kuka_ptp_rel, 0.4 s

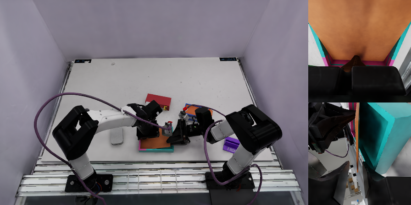R joints 24 95 19 36 -59 54, 168 -54 61, 1 94 -33, 0 -33 -94, 27. L joints -50 100 61 -40 8 40, 203 63 28, 2 -23 -97, -100 0 -2, 0. Camera -172 7 881, 56 1 -83, -2 -100 -2

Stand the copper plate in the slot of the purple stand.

R: PTP_REL {A1 -0.03, A2 0.18, A3 -0.06, A4 0.60, A5 0.05, A6 0.18}
R: GRIP(27.0)
L: PTP_REL {A1 -0.01, A2 -0.02, A3 -0.02, A4 0.05, A5 -0.06, A6 -0.29}
